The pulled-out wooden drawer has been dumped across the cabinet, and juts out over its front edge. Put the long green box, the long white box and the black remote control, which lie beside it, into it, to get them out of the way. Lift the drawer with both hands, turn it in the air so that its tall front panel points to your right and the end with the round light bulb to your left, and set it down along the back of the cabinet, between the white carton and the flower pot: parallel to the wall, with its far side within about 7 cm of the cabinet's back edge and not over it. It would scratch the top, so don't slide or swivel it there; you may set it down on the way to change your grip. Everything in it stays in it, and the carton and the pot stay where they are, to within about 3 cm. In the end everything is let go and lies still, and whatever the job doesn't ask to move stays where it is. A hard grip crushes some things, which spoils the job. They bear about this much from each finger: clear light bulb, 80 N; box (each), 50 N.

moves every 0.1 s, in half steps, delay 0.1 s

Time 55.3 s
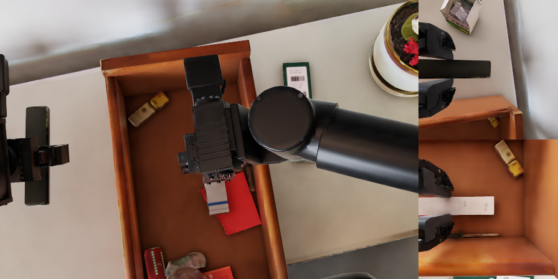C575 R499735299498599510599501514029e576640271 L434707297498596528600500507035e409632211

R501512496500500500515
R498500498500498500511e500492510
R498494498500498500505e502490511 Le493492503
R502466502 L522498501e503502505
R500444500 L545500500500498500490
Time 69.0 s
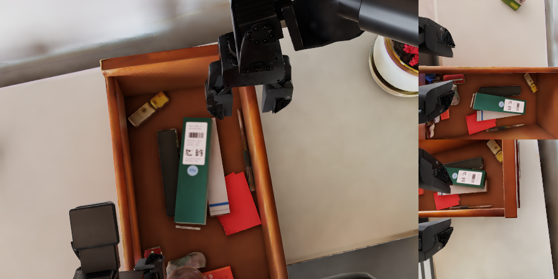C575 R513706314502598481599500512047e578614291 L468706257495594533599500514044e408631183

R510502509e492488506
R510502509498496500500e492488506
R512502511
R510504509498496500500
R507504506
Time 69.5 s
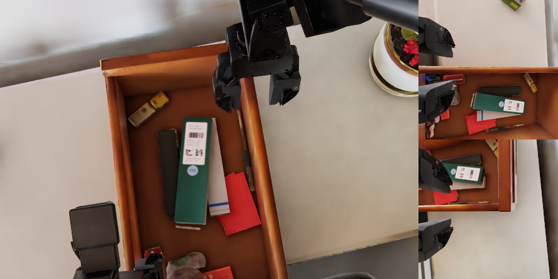C575 R516706317503598479599500515047e576612292 L468706257495594533599500514044e409631183

R503502503
hold
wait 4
R499524494 L502524509
R499548487 L502546517
R504566482 L500562518
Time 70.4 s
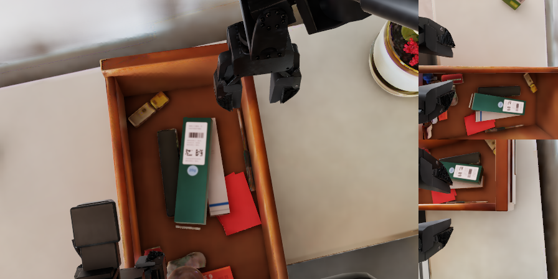C575 R516710316502598480599501515047e574613292 L468711259495594534599500514044e410632183

R506566483 L498562520
R507542489 L497542512
R506528491500502498487 L498526508500500500491
R503526495500502500487 L500524508500500500491
R502518492500500500462 L501516504500500500465
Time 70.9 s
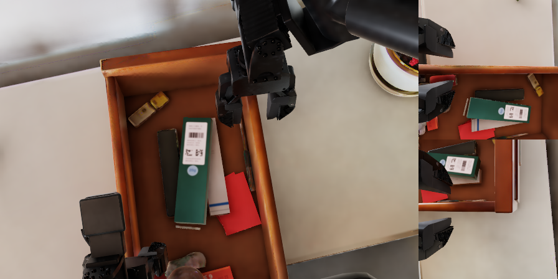C575 R516721314502598479599501514038e571617290 L468721262495594534599500514038e413636185

R505508497500500498468 L502506500500500500469
R502502498500500500479 L502502500500500500479
R498502498498500500491 L500502500500500500491
R498502498498500500491 L500502500500500500491
R500502498500500500491 L500502500500500500491
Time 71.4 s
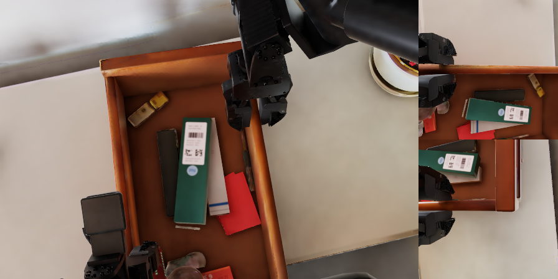C575 R517722314503598479599500514016e570618290 L468722262495594534599500514016e414636185

R498494498 L500494500
R498488498 L500488500
R500476498 L502476500
R500464502 L501462504
R494456507 L498456510
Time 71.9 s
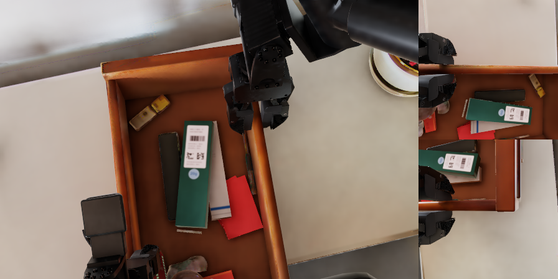C575 R517719312504598478599499514016e573617290 L469718260496595532599500514016e413636185

R493454511 L497456514
R495468511 L497470512
R494482509 L497484512
R496488509 L498488510
R496488509 L498488510
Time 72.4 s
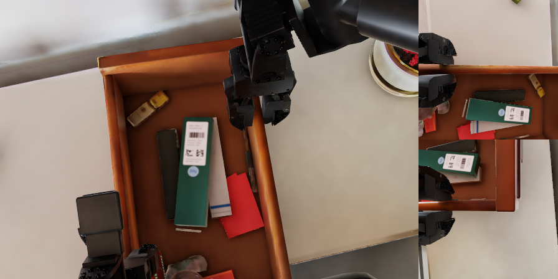C575 R517715312504598479599500515016e576615291 L468715261496594533599500514016e412635185

R496488509 L498490510
R496488509 L498490510
R496492507 L498492510
R497496503 L499494506
L501496504
hold
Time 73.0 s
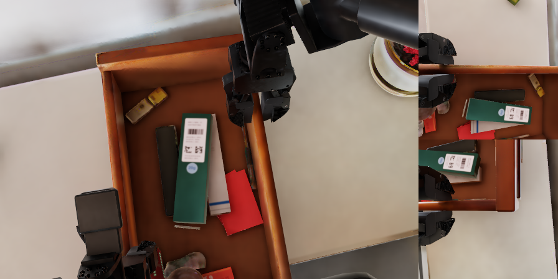C575 R517714313503598479599500513016e579615290 L468713262495594534599500513016e410634187

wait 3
R507500497500510500490 L493500513500510500490
R513500495500518500490 L484500527500518500490
R517502487500528500490 L471500545500528500490
R520502484500536500490 L467502554500534500490
R519500482500538502490 L465500562500536500490
R517500481500536502490 L469498565500536500490
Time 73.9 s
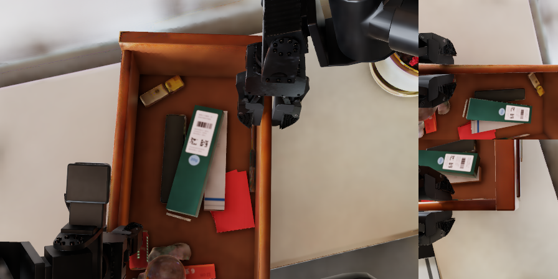C575 R522714310497598479599499485016e591617287 L461713275505594534599500484017e407630198

R513500478500536502490 L471498565498536500490
R511500478500538500490 L472500568498536500490
R507500477502538500490 L478500569500536500490
R505500477502538500490e542524467 L480500569500536500490
R503500476500538502490e535526465 L486500571500536500490
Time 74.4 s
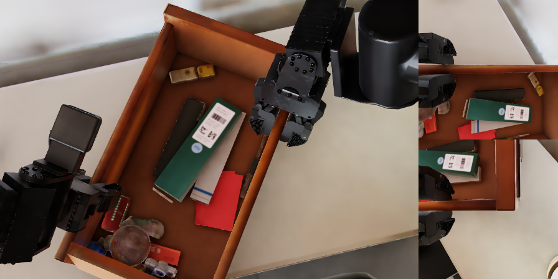C575 R525714305492598481589499455016e601620282 L455714291516594531589500454017e405626212

R499500475500538502490 L488498571500536500490
R495500476502538500490 L491498574500536502490
R493500478502538500490 L493498574500536502490
R490498479502536502490 L500498574500536500490
R486498478502536502490 L500498574500538500490
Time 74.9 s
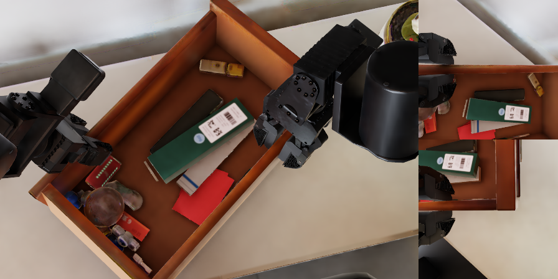C575 R524714298485598485566499425016e606626275 L454714310526594522566499425017e408619231

R482498480502538500490e495538468 L504500573502538500490
R478498479502538500490e487542468 L504500573502536500490e536490557
R474500480502538502490 L509500570500536500490
R473500482502538502490 L511500568500536500490
R471498485502536502490 L512496566500534500490
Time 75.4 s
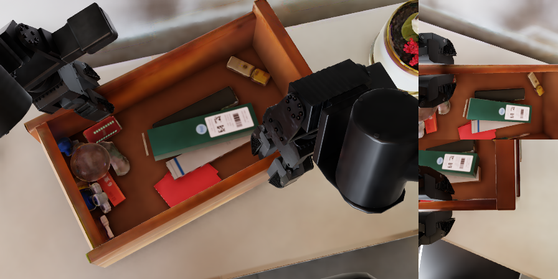C575 R519714293482598491540499408016e603633269 L457714326531594513539500408017e416616244

R472496489502530500490 L511496558500530500490
R480496496502518500490 L506496536500518500490
R484504496502512502490 L503504523500512500490
R484512496502514502490 L505512524500512500490
R488508497502510500490 L502508517500508500490
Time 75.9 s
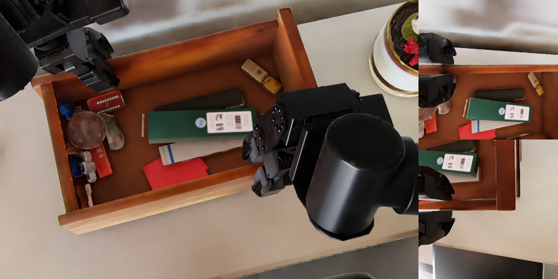C575 R515715291480598494522499403016e598638266 L460715335533594507521500402017e427616254

R494512501 L499512506
R496516501e496516481 L495516503
R498518500e497516479 L496520499
R498518498 L497518497
R498510500 L496510499
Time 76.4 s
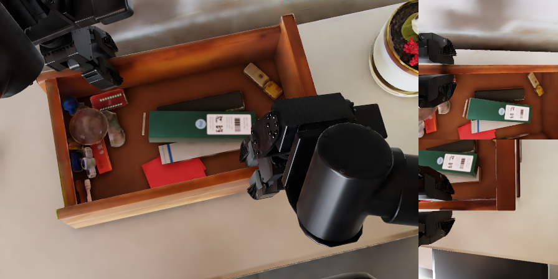C575 R514719291480598495521499402016e596641263 L460719336533594507520500402017e433617256

R498508502 L496510501
R498510502 L496512501
R498514500 L496516499
R498508500 L496510499
R497504497502500500525 L495506497498498500525
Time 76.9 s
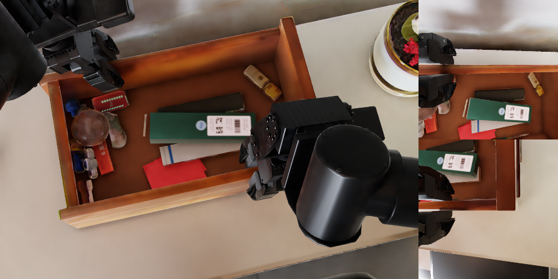C575 R515721292480598495521500402017e596642262 L460721337534594507520501402017e436619257

R497504497500500500525 L495504497498498500525
R499504496500500500520 L493506494498498502520
R505506495500500500508 L490510490498498502509
R504508493 L490510490
R506510493 L490510491
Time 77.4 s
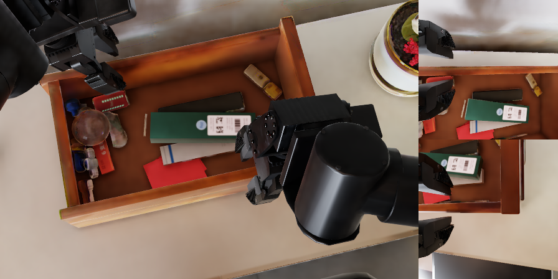C575 R513721292479598496521500402039e596642262 L461720337534594508520501402040e436618257

R505508495 L494508492
R503504497 L497504495
R502502498
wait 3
R500474500 L500474500
R500450500 L500450500
